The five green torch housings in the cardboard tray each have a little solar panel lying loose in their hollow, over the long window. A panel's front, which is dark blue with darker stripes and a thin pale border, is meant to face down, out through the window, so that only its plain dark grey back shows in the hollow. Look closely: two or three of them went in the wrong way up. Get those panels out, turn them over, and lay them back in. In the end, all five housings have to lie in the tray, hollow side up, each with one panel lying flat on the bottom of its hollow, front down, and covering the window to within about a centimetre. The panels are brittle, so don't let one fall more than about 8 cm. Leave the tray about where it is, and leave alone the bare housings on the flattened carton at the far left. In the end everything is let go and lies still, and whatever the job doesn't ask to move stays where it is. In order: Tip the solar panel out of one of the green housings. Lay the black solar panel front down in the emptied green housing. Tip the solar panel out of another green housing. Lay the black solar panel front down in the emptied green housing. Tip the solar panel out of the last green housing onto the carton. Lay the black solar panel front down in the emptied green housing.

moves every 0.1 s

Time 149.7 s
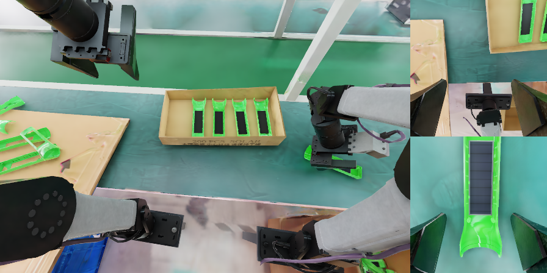C562 R596633297559576475459501409086 L451562320506590544599499489087

R498504496497500501500
R498504496497500501500
R498504496497500501500
R498504496
R498502497
R499501497
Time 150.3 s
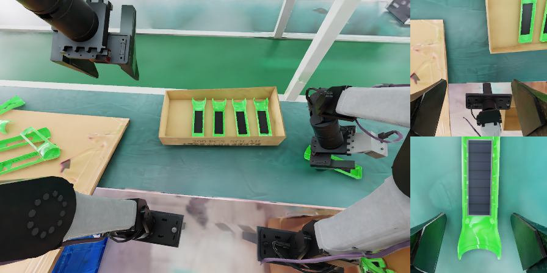C562 R596634297559576474460500409086 L451562320506590544599499489087

R499500497
R499500497
R499500497
R499500497
R499500498
R499500498
hold
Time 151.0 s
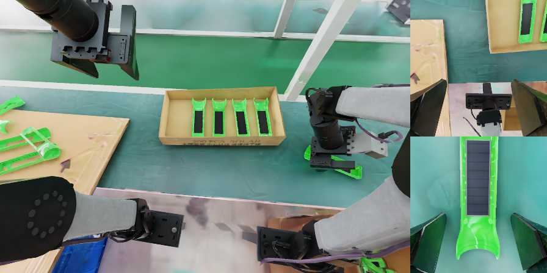C562 R596634296559576473460499409086 L451562320506590544599499489087

hold
hold
hold
hold
R500501500500500501460
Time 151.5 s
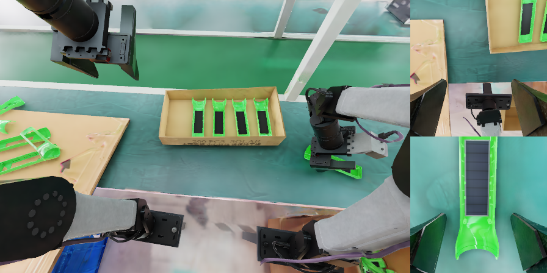C562 R596634296559576473460498409078 L451562320506590544599499489087

R500501500500500501460
R500501500500500501460
R500501500500500500460
R500500501500500500460
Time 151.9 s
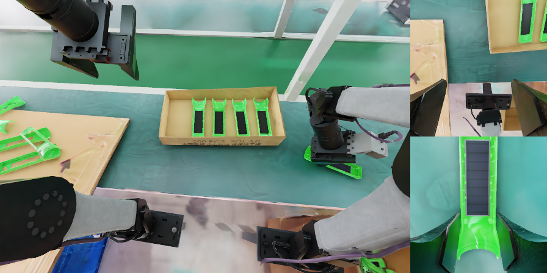C562 R596634296559576473460498409046 L451562320506590544599499489087

R500500500500500500460
R500500500500500500460
R500493503504500500490
R501485505507500499490
R498477506509501501490
R496469507512501503490
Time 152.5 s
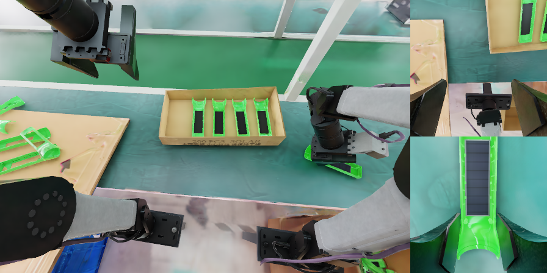C562 R595632296558577474459500409046 L451562320506590544599499489087

R490465505511504510490
R485466503509507517490
R484467502507509522490
R483468500506510524490
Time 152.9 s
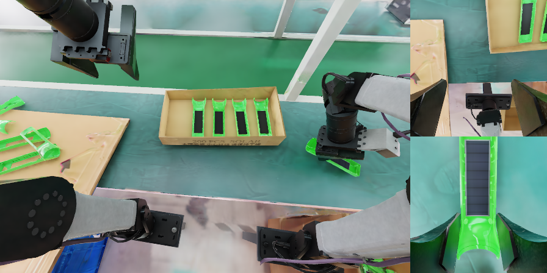C562 R592625298544586476453500412046 L451562320506590544599499489087

R484464501508509525490
R486459503511509525490
R490453506514508524490
R492448509517508523490
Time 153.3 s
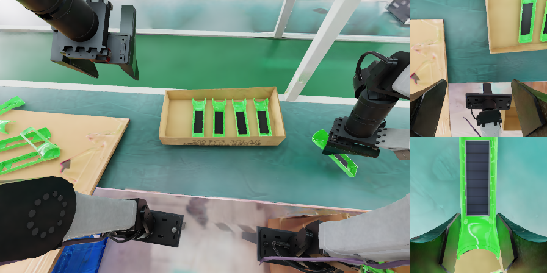C562 R591617299520596479442495418046 L451562320506590544599499489087

R494447513520507522490
R494449515521507521490
R494456517522507520490
R493461519524508519490
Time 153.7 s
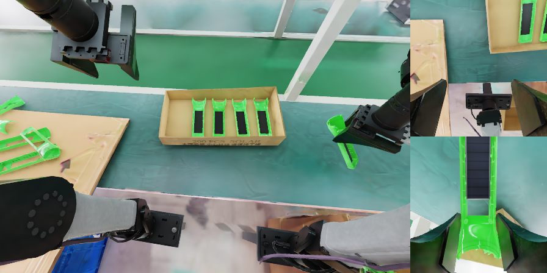C562 R593606303500600494434496425046 L451562320506590544599499489087

R492470520525509518490
R492475523526509517490
R492481525528510515490
R493489526529511514490
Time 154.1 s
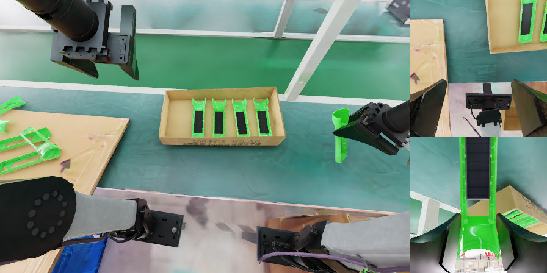C562 R591605306483598511427494432046 L451562320506590544599499489087

R495490522524509509490
R497489523523508507490
R499487523522508505490
R499489520521508505490
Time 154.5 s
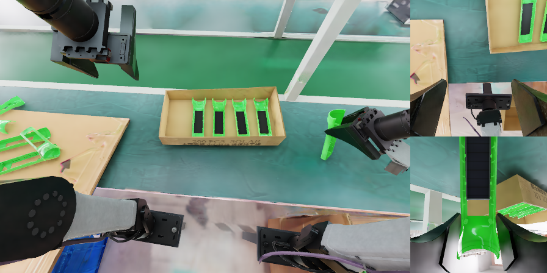C562 R589608309474594523422494437046 L451562320506590544599499489087

R500487518519507504490
R501486515517505502490
R500486513515505501490
R500487509514504501490
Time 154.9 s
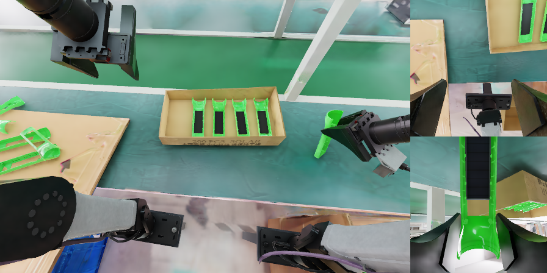C562 R588610310471591530420494441046 L451562320506590544599499489087

R500487508512504501490
R501485509512503500490
R502483510511502499490
R502483510511502498490
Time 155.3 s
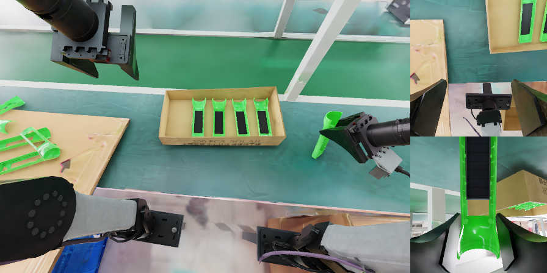C562 R588611310470590532419494442046 L451562320506590544599499489087

R502483509510502498490
R502483508510502498490
R502485507509501499490
R501491505506500500490
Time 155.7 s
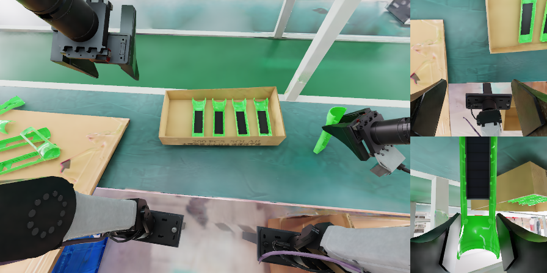C562 R588607312472588539418499443046 L451562320506590544599499489087

R500497503
hold
hold
hold
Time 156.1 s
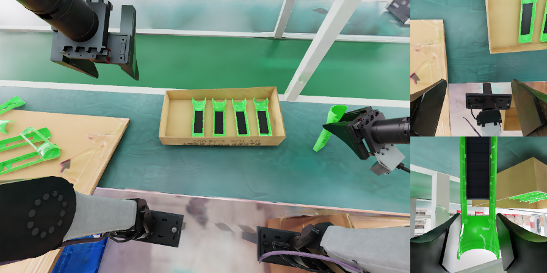C562 R588606313472587541418500443046 L451562320506590544599499489087

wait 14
R502500497506499503490
R503499495512497506490
R506499492517497509490
R507497492521497510490
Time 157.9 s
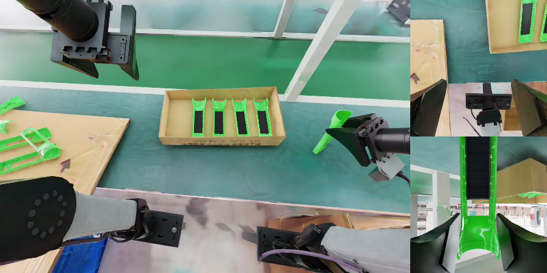C562 R590607309467581548417499444046 L451562320506590544599499489087

R507497492522497511490
R506499492522497512490
R505498492523496512490
R505497491523496511490
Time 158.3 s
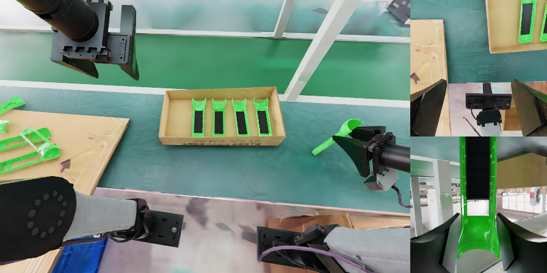C562 R593609305458568561417499444046 L451562320506590544599499489087

R505495489524497511490
R504494488523498512490
R502494489521499514490
R502493491519500515490
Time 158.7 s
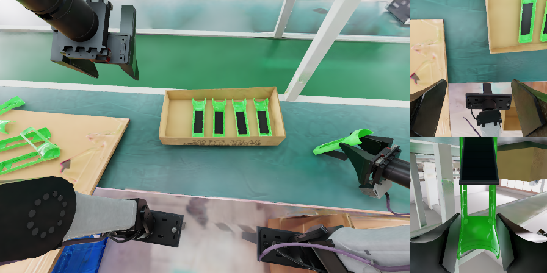C562 R597610301453553571418502444046 L451562320506590544599499489087

R498490500515500513490
R496486509511501510490
R494484514508501507490
R493484515506501506490
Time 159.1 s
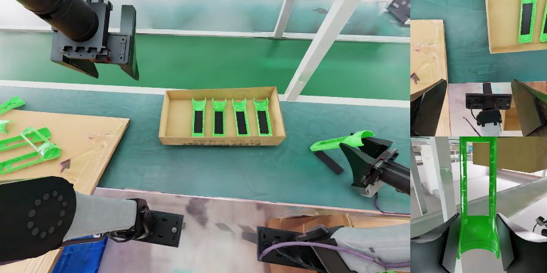C562 R596609302449540576417502444046 L451562320506590544599499489087

R494486514504501505490
R496488510503502505490
R496487508503502504490
R494486507503502503490
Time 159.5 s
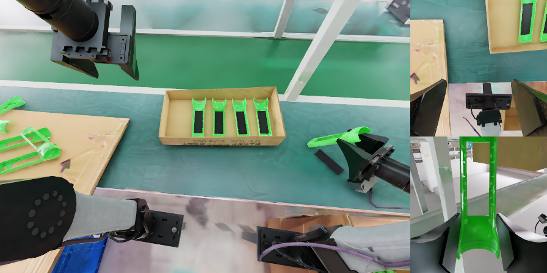C562 R595609304448538576417500444046 L451562320506590544599499489087

R492485508503501502490
R492485509504500502490
R495486507503500502490
R497488505503501503490
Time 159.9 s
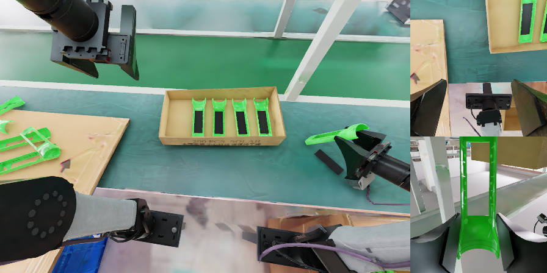C562 R593608306447538576418501443046 L451562320506590544599499489087

R498489503503501503490
R498489503503501502490
R498489503503501502490
R498490503502501502490
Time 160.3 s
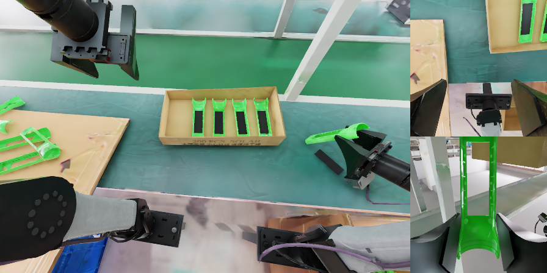C562 R593607306448537577418500443046 L451562320506590544599499489087

R498491502
R499494501
R499497500
hold
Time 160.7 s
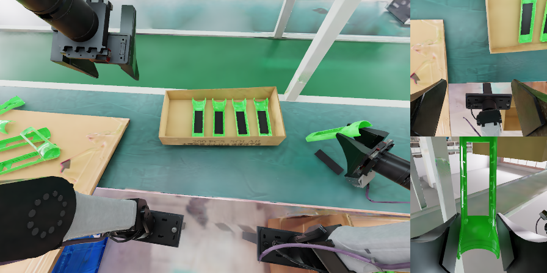C562 R593605307448535578417500444046 L451562320506590544599499489087

hold
hold
hold
R498493502502500497490 L485500497500494500500
R496486505503500494490 L471500493500488500500
